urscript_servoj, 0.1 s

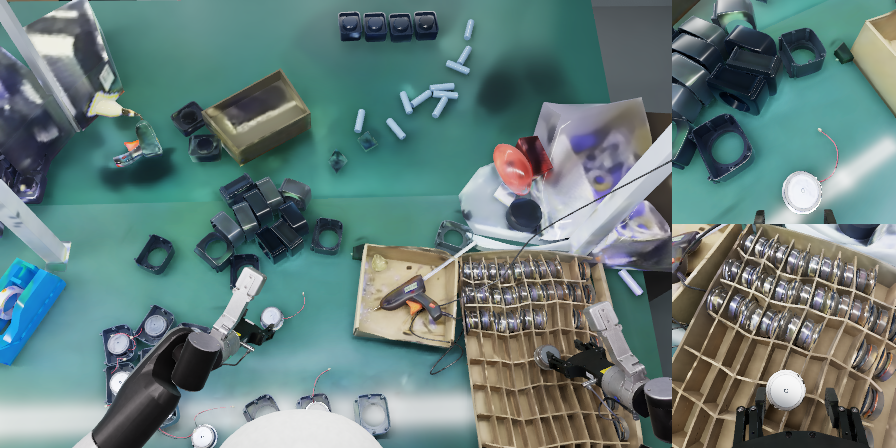R joints -38 48 52 -104 13 47 63, 328 -504 128, 55 21 -81, 36 -93 0, 57. L joints -18 37 36 -116 -68 65 32, 419 113 69, 50 -30 -81, -51 -86 0, 58. Camera 76 -25 1269, 43 -3 -90, -3 -100 2
servoj([-0.6699, 0.8414, 0.9024, -1.8146, 0.2334, 0.8131, 1.0954]) # right
rq_move(45) # right
servoj([-0.3145, 0.6414, 0.6255, -2.0191, -1.1837, 1.1428, 0.5623]) # left
rq_move(40) # left

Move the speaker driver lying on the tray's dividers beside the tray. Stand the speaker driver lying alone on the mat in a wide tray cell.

servoj([-0.7342, 0.8898, 0.9140, -1.8006, 0.2841, 0.8139, 1.0605]) # right
servoj([-0.3950, 0.6827, 0.7113, -2.0019, -1.3014, 1.1154, 0.6217]) # left
rq_move(43) # left
